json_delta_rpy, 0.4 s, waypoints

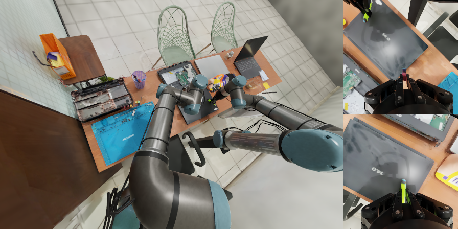R 351 -432 49, -1 0 -100, 48 -88 0, 14. L 422 -151 93, 2 -1 -100, -70 71 -2, 13. Camera 252 203 822, 16 -32 -94, -44 -87 22

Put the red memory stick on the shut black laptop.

{"right": {"rotation": {"roll": 0.0, "pitch": 0.0, "yaw": 0.1}, "grip": 0.00}, "left": {"position": {"x": -71.9, "y": -52.2, "z": -42.0}, "rotation": {"roll": 0.6, "pitch": 1.3, "yaw": -7.0}, "grip": 0.00}}
